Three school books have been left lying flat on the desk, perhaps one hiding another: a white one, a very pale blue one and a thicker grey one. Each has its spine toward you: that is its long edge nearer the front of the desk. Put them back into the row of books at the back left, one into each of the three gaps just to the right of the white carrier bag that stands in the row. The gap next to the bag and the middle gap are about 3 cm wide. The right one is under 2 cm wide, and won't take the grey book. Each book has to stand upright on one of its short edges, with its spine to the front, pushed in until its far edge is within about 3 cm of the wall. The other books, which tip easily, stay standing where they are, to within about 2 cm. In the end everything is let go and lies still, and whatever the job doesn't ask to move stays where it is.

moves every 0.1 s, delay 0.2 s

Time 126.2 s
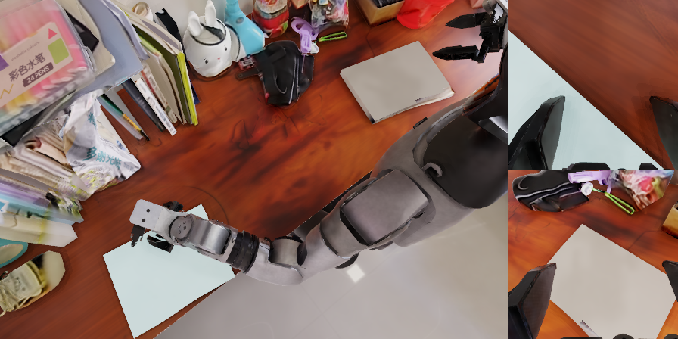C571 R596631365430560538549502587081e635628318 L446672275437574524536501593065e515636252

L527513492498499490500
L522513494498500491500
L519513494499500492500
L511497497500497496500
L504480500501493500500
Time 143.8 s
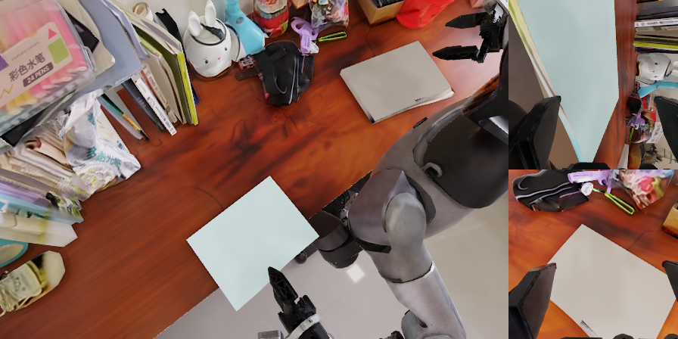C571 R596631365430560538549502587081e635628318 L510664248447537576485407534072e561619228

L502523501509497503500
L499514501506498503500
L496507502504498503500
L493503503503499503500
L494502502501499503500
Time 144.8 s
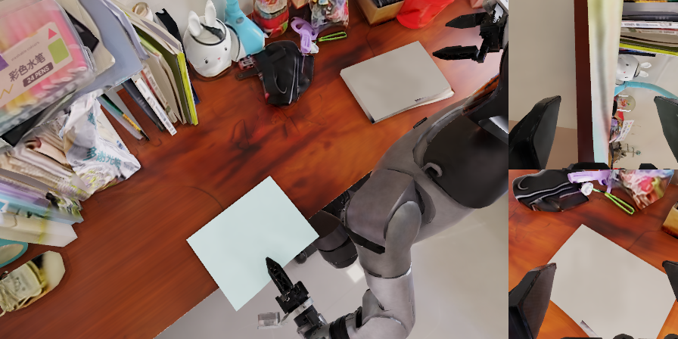C571 R596631365430560538549502587081e635628318 L508674256444511582491401507072e552632233

L497501498
L500501495e498496496
L501501493e499495495
L500500493
L500501492498497500500
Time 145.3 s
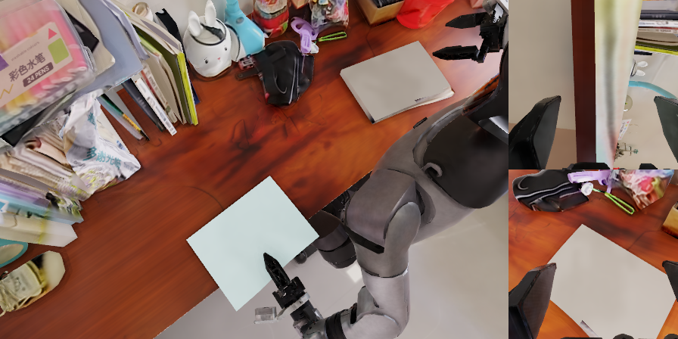C571 R596631365430560538549502587081e635628318 L507674259444507583493400504072e550633234

L500501492498498500500
L500500493
L499499495
L499499497
hold
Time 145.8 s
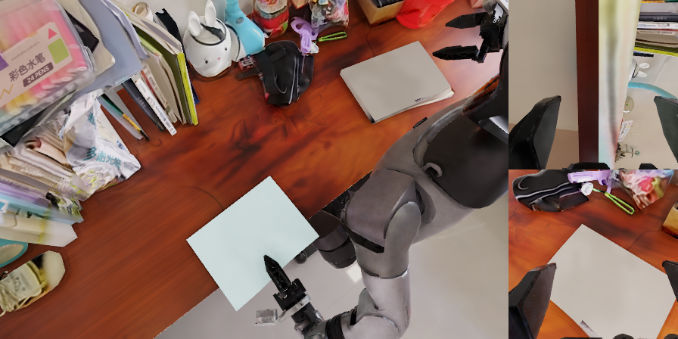C571 R596631365430560538549502587081e635628318 L507675257443509582492400505072e550632233

hold
hold
hold
L503499496499499501460
L506498492499498501460
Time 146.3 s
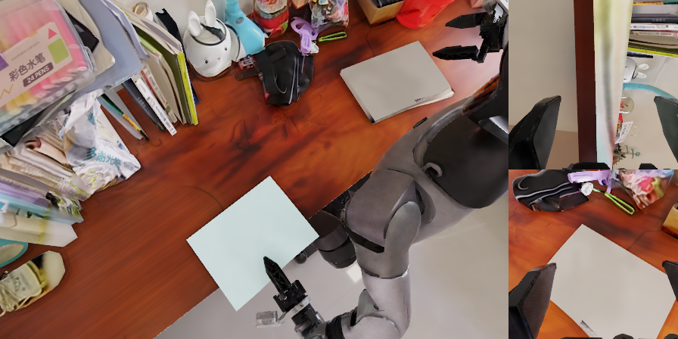C571 R596631365430560538549502587081e635628318 L507675257443509581493400505072e550632233

L506498493499498501460
L504499498500499500460
L502501500500500500473
L501501501500500500489
L502503500499500499491
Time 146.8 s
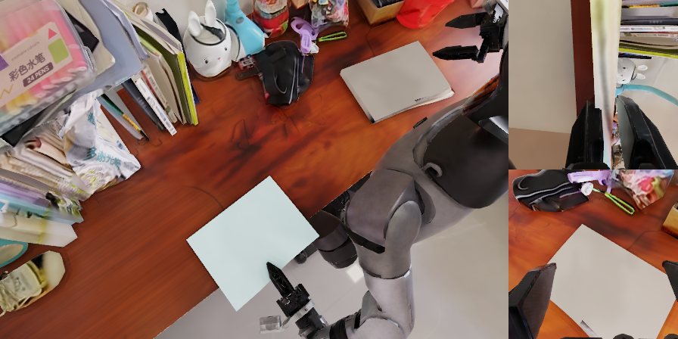C571 R596631365430560538549502587081e635628318 L508673254441507580495400505011e551631233

L502502501498500499491
L502501500499500499491
L502499500
L500493499496501506491
L498486498492502513491
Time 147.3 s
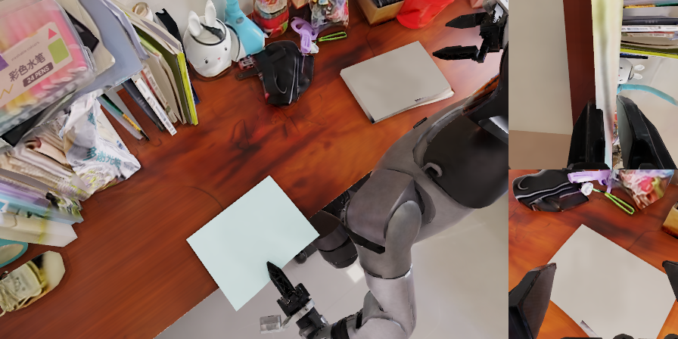C571 R596631365430560538549502587081e635628318 L508673255441507580496400505011e552631232

L495481498489502519491
L492478498488502522491
L489478501488501523491
L486478504488501524491
L483477508487500523491
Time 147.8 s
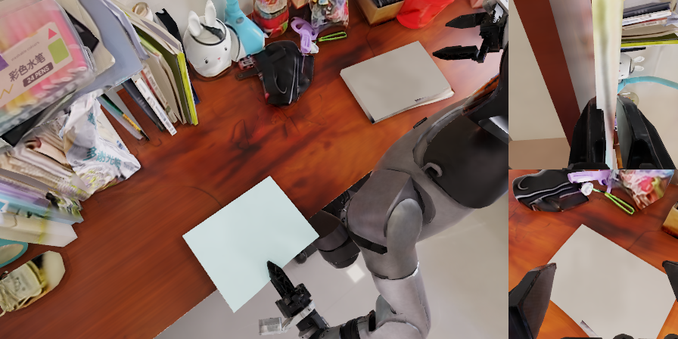C571 R596631365430560538549502587081e635628318 L507667255442504581515402515010e557629232

L481476510485500522491
L479476512484500521491e507493498
L478477514484500521491e503495498
L476479516484500521491
L476480518485500521491
